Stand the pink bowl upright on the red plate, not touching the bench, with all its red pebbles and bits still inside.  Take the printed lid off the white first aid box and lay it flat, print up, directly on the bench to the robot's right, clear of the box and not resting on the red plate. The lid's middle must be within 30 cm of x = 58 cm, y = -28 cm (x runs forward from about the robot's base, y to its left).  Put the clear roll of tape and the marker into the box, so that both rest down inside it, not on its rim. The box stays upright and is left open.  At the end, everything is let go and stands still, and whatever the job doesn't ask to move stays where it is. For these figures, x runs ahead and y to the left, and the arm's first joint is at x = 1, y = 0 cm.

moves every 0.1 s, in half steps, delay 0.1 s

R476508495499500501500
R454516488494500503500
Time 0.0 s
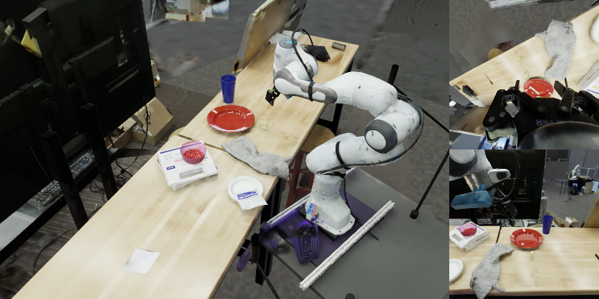C540 R557734608504594533420523444088e631683494

R426524481491498505493
R409528480490498507493
R400528480487500507490
R397526483485500508500
R396526484485500508490
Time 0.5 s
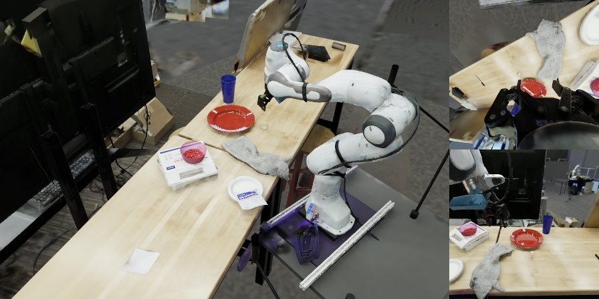C540 R546740604501596528421518442079e629680499

R394524485484500509495
R395526483484500509490
R395524483483500511495
R395526483483500511489
R395526483481500509493
